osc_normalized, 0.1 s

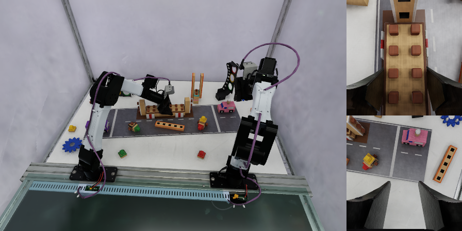R 290 -339 238, 75 21 -62, 27 -96 -1, 48. L 421 -11 32, 9 -86 -50, -99 -10 -1, 63. Camera -459 -83 819, 72 5 -69, 6 -100 -1

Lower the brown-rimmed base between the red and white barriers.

[0.000, 0.000, 0.000, 0.000, 0.000, 0.000, -0.09, 0.000, 0.000, 0.000, 0.000, 0.000, 0.000, 0.50]
